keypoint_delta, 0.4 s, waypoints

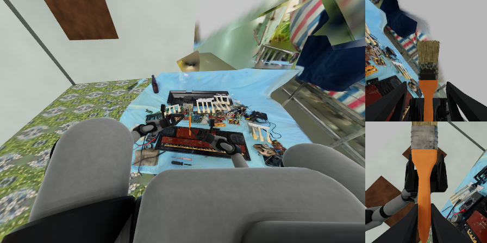R 51 466 385, -89 -29 36, 0 77 63, 16. L -2 420 444, 93 -22 28, 1 -77 -64, 51. Base. Camera 662, 0 72 69, 100 0 0

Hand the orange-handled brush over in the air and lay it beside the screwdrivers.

R500500500500513510500488490 L517498503499498501498506505 B500500500
